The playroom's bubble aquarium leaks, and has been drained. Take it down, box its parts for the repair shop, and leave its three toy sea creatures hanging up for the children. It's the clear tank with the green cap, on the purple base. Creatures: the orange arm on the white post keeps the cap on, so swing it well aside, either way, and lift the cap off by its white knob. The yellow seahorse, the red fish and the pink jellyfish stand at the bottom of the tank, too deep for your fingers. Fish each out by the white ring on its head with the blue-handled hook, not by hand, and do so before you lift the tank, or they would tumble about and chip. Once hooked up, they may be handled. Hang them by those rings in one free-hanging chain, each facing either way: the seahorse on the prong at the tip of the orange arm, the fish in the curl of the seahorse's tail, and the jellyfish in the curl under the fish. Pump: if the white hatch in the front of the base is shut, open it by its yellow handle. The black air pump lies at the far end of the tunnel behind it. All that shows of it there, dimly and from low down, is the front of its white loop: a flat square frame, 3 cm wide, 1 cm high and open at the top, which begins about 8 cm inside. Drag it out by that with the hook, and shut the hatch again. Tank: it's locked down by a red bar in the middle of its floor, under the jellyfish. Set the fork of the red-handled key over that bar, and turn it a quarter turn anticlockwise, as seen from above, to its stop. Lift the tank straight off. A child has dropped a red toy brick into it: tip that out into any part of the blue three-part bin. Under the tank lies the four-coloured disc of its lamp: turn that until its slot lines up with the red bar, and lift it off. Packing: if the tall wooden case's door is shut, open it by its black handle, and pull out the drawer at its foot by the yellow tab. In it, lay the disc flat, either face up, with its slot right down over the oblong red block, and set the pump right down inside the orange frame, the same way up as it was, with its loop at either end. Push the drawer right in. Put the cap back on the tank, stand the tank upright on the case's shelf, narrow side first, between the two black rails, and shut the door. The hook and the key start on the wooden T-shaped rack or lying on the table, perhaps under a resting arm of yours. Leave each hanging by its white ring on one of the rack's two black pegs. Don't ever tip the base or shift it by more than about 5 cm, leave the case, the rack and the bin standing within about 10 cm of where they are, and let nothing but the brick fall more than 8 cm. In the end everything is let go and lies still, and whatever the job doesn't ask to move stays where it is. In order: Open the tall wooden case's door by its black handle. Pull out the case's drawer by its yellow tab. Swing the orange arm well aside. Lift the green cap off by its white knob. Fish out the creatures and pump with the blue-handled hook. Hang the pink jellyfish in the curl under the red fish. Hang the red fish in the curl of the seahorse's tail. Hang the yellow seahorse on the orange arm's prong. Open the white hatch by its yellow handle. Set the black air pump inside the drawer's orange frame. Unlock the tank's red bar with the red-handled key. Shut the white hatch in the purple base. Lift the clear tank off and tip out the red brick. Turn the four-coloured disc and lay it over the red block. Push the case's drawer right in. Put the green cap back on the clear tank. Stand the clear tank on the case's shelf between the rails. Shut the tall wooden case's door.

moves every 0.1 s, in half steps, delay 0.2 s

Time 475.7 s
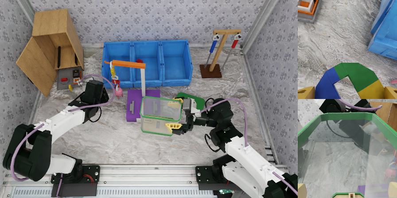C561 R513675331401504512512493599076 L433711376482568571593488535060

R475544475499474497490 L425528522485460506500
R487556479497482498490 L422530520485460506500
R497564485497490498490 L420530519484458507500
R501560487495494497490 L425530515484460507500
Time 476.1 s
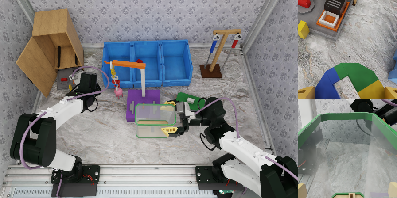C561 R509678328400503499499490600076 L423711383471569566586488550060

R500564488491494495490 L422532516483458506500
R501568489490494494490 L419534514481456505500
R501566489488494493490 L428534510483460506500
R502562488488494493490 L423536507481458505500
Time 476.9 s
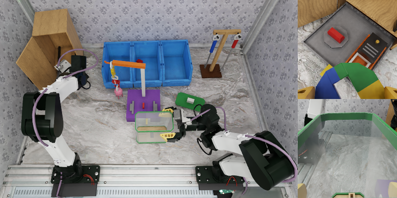C561 R508693327400504498497492600076 L401711399450571549561489578060

R505552482483494490490 L433540497476460505500
R506542490483498490490 L434538504481464505500
R505530496486500492490 L439536507483466506500
R503526502485502494490 L436534519487466507500
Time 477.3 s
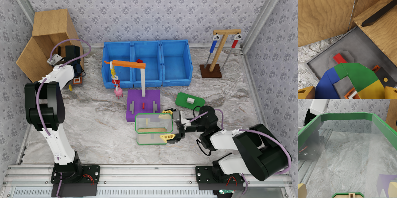C561 R508696327400505498497494600076 L392711404444572541549489586060

R503526502485502494490 L451536505485472506500
R503526502484502491490 L462556490483478506500
R504528500484502491490 L470570483481482505500
R504528500483502493490 L474574485481484505500
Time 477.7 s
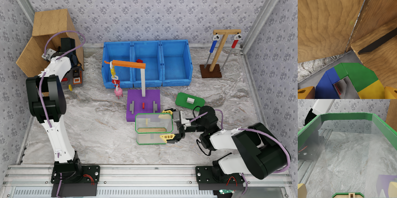C561 R508696327400504498497493600076 L384710412440571537539486591060

R504528500482502492490 L479574481483486506500
R504528500484502491490 L483566477484488507500
R504528500483502490490 L486560476487490507500
R504528500482502492490 L488562477487490507500
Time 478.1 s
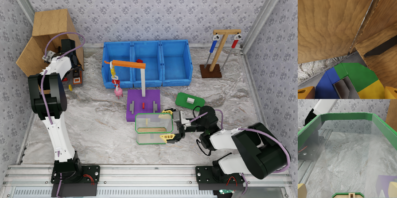C561 R508696327400504498497492600076 L383715413439572533536488593060

R504528500482502492490 L488570473485490506500
R504528500482502492490 L494570469482492504500
R504528500483502490490 L500568468478496502500
R504528500483502490490 L503560470478496502500
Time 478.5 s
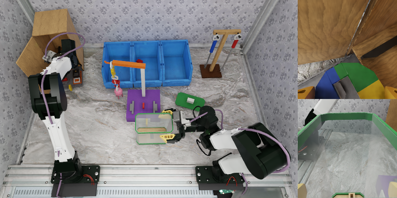C561 R508696327400504498497492600076 L382715414439571534536486592060

R504528500482502492490 L503560470478496502500
R504528500482502492490 L503560470478496502500
R504528500482502492490 L503560470478496502500
R504528500482502492490 L503560470478496502500
R504528500483502490490 L499554469480496503500
R503528499482502492490 L498536471485496503500
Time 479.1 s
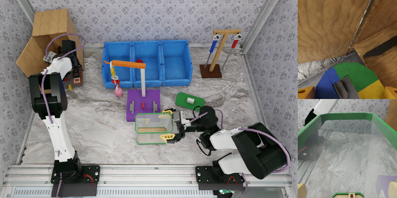C561 R508696327400504498497492600076 L382717413439572533536488593060

R503530499482502492490 L497514480492496502500
R504528500483502490490 L496502486495496504500
R504528500483502490490 L497502489
R504530500482502492490 L497502489
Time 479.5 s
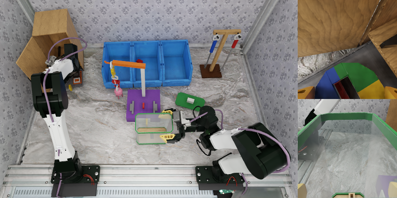C561 R508696327400504498497492600076 L382723411439574528535493593060

R504530500482502492490 L496502491
R504530500482502492490 L498502492
R504530500482502492490 L498502492
R504530500482502492490 L498502492
R504530500482502492490 L498502492
R504530500480502491490 L498502492
R504532500480502491490 L499502493
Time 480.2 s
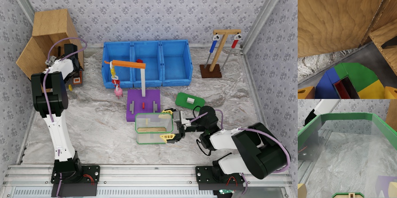C561 R508695327400504498497492600076 L382723411438574528534494594060

R504532500480502491490 L498502495
R504532500480502491490 L502502497
R504532500480502491490 L501502498
R504530500480502491490 L503502499
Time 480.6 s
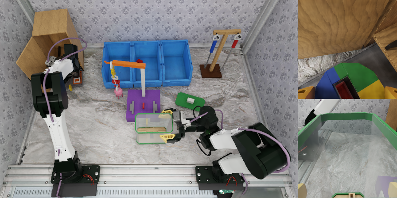C561 R508695327400504498497491600076 L382723410437573526533495594060

R504530497482500492490
R504526497484500491490
R504524497484500491490
R504522497486500492490
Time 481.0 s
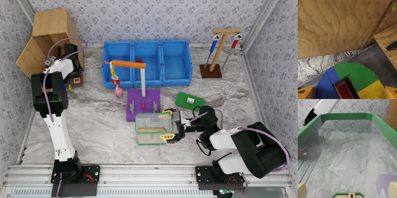C561 R508696327400505498497493600076 L382723410437573526533495594060

R504518497490500494490
R504514497491500495490
R504514497491500495490
R504514497491500495490
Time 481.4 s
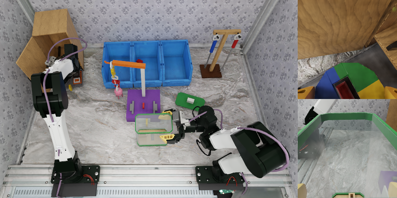C561 R508697327400506498497496600076 L382723410437573526533495594060

R504514497491500495490
R504514497491500495490
R504514497491500495490
R504514497491500495490
R504514497491500495490
R502514497491500495490
R502512497493500496490
R502512497493500496490
R501512498493500496490 L499514497498500499500
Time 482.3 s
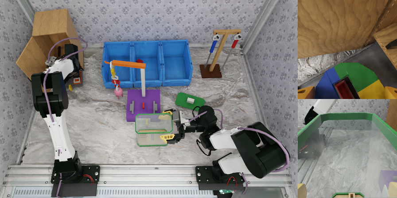C561 R508698327400506498497497600076 L382723410437573526534496594060

R501512498493500496490 L500526496494500499500
R502512497493500496490 L500526496
R502512497493500496490 L500526496
R501512498493500496490 L499518497497500498500
R502512497493500496490 L500512500
R502512497493500496490 L500514500498500499500
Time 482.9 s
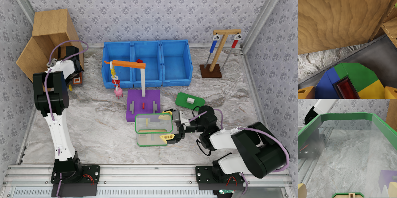C561 R508698327400506498497497600076 L382727409437574523533499594060

R502512497493500496490 L500514500
R501512498493500496490 L500518500497500498500
R501512498493500496490 L500514500
R502512497493500496490 L499506502498500499500
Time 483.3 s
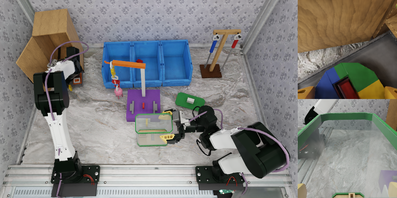C561 R508698327400506498498497600076 L382729408437575522533500594060

R502512497493500496490 L499506502
R501512498493500496490 L499506502
R501512498493500496490 L499506502
R501512498493500496490 L499506502
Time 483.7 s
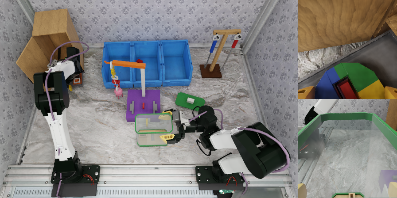C561 R508698327400506498498497600076 L382729408437575522533500594060

R501512498493500496490 L499506502
R501512498493500496490 L499506502
R501512498493500496490 L499506502
R501512498493500496490 L499506502
R501512498493500496490 L499506502
R502512497495500497490 L499506502
R502512497495500497490 L499506502
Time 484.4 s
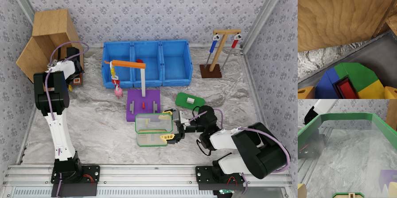C561 R508698327400506498498497600076 L382729408437575522533500594060

R502512497495500497490 L499506502
R502512497 L499504502
R502512497495500497490 L499504502
R502512497 L500504500
R502512497495500497490 L500504500
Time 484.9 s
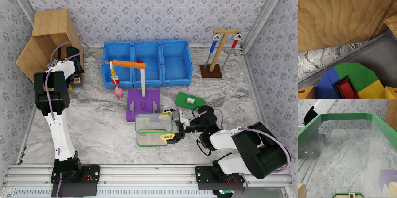C561 R508698327400507498498498600076 L382729409437575522533500594060

R502512497495500497514 L500504500500502500514
R502510497495500497505 L500504500500502500508
R502510497 L501506498
R501506498 L503506499
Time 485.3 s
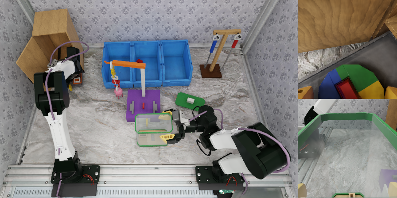C561 R508698327400507498498498600080 L382729409437574522533500594067

R502502497 L502506497
L502506497
L502506497
R501500498502498501505 L502506497
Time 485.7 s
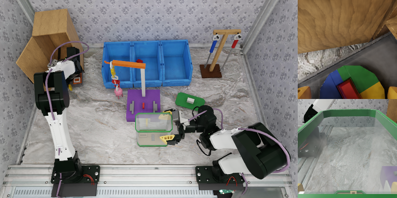C561 R508699327400508498498500600081 L382729409437574522533500595068

R501500498502498501505 L502506497
R501500498502498501511 L503480504505504498500
R500500496501498503509 L502454513512504500500
R500500496501498503505 L502426524521510503500
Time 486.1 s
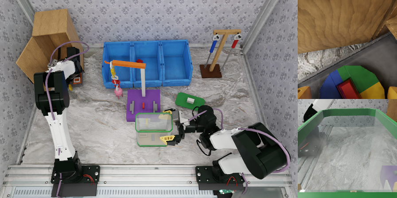C561 R508699327400508498498500600087 L382729409437574522533499595068

L504400537533518507500
R499494497 L504392541535518508500
R498490499 L516390525538528510500
R499492497 L527396506541538514500
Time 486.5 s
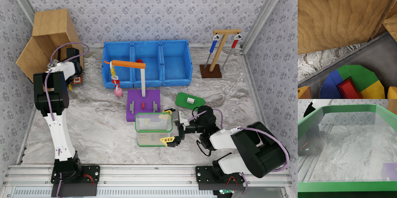C561 R509700327400509498498501600093 L382728409437573526536498593068

R499492497 L537408479537546516500
R499492497 L539406488542550519500
R499492497 L539402496547550519500
R499492497 L536402497547550522500
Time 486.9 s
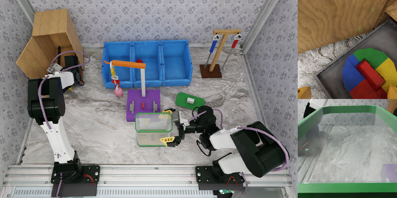C561 R509700327400509498498501600093 L385726400439569539551496586068

R499492497 L534400496549552523495
R501492498 L533398494549552523495
R499492497 L530402492548552525490
R499492497 L526402494549550523490
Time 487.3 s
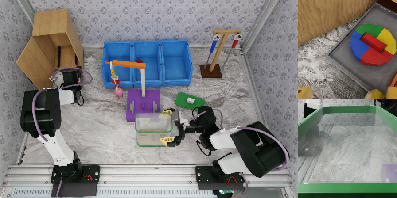C561 R509700327400509498498501600093 L390725390446562557570495572065

R501492498 L527404506549552523490
R499492497 L524406511549554523490
R499492497 L525418525547556522490
R500492500 L526428531544556520490
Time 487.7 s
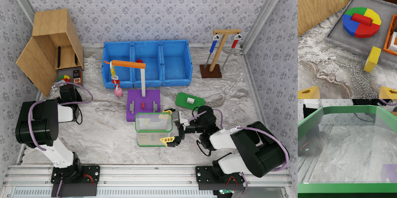C561 R509700327400508498498501600093 L395726381459554574586497551048

R500492500 L524432543544554520490
R501492498 L518440545541552521490
R501492498 L510456543537542516490
R500492500 L504462539535534515490
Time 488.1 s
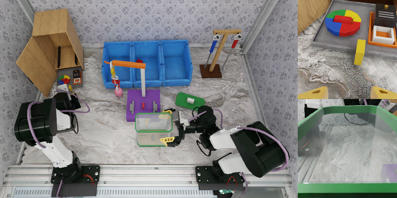C561 R509700327400508498498501600093 L396727381472547584595498533035

R500492500 L504458534532526513490
R498492499 L506454531529518509490
R498492499 L504448530529514509490
R500492500 L503454527526510508491
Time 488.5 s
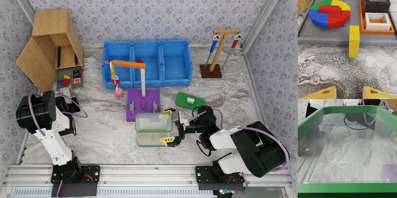C561 R509700327400508498498501600093 L397733382482545587598499520020

R500492500 L501460523522508506493
R498492499 L499458522522506506495
R498492499 L499462522520506505500
R500492500 L498466520519506504500
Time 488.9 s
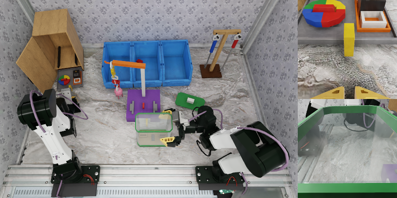C561 R509700327400508498498501600093 L397734383484543589598500518006

R500492500 L497464521517504503500
R500492500 L495464525515502502500
R500492500 L496464523513502501500
R500492500 L496464523513502501500
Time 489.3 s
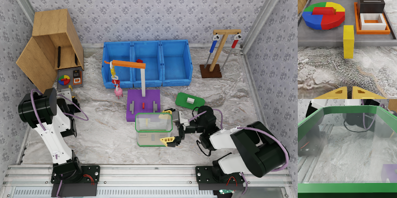C561 R509700327400508498498501600093 L397734383484541590598500518003

R498494499 L496464523513502501500
R498496499 L496464523512502502500
L496464523512502502500
L497464521512502502500
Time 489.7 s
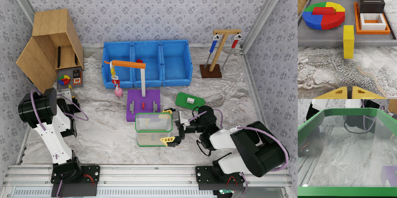C561 R509699327400508498498500600093 L397734383484541590598500518003

L496464519512502502500
L496464519513502501500
L496464519513502501500
L496464519513502501500
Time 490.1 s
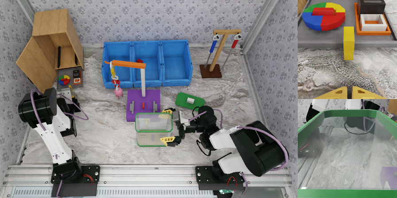C561 R508699327400507498498499600093 L397734384484541590598500518003

L498464520512502502500
L498464520512502502500
L497466517512502502500
L498468515512502502500
L498468515512502502500
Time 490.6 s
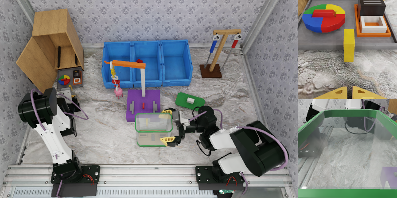C561 R508699327400507498498500600093 L397734384484541590598500518003

L498468515512502502500
L498468515512502502500
L498468515512502502500
L498468515512502502500
L499470513511502501500
L500472509511502501500
L499476506508500502500
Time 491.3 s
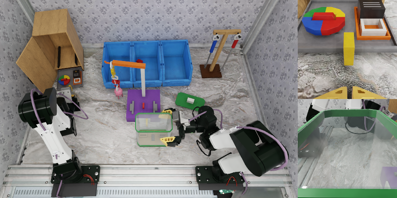C561 R508699327400507498498500600093 L397733385484540590598500517003

L499480506506500501500
L498482503
L498484503
L498486503
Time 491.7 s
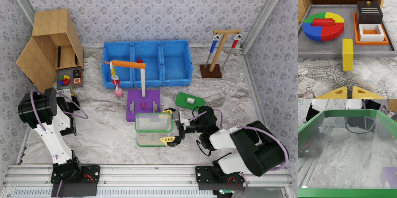C561 R508699327400507498498500600093 L397732386484538591599500517003

L498488503
L498488503
L498488503
L498488503
L498488503
L498488503
L498488503
L499490502
L499490502
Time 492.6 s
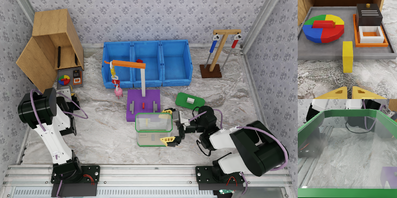C561 R508699327400507498498500600093 L397731386484538591599500517003

L499490502
L499492502
L499492502
L499494502
L499494502
R506482497490498494500 L493504517498496499500
R510466494480496491500 L486514533494494499500
R512434495486496492500 L484516548492494498500
R511420504491498495500 L487532548487494495500
R510444503491498495500 L492546527482492495500
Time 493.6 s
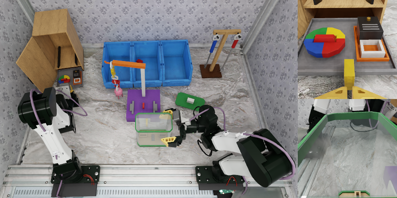C561 R509695326400508497497502600093 L395727391484533593599501517003

R509448508493502496500 L492554526481492494500
R510440515498508499500 L496554528481494494500
R509424521508510502500 L497554530481494494500
R510430540506524501500 L495554538482494495500
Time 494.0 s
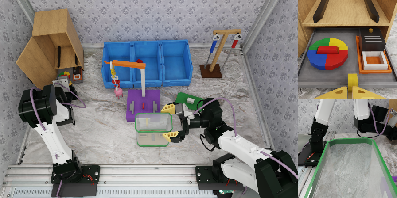C561 R511684327400509498498504600093 L393725400483532593598500517003

R511452561500538500500 L492554546482494495500
R514468570497546498500 L492552555482494495500
R517470572496548500500 L491552557482494495500
R518468565498544499500 L491550557482494495500
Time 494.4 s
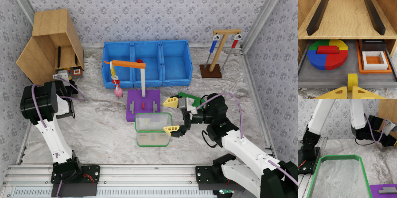C561 R511677332400507506506500600093 L392725408483532593598500517003

R519466561500542500500 L493550558484494496500
R520482546498530492500 L496558544482494495500
R523496533497520485500 L499562534482494495500
R543496526498508478500 L502564522482496495500
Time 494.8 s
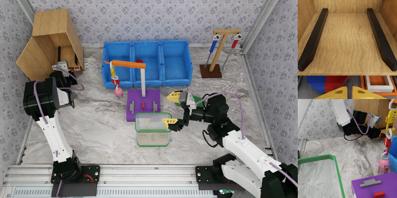C561 R513677339403510524524503597093 L389723420483530594598500518003

R559494522502498476500 L502560517482496495500
R572496522502496476500 L503556506484498496500
R571508517499492474500 L503554499486500497500
R568518518499490474500 L506554494486500497500
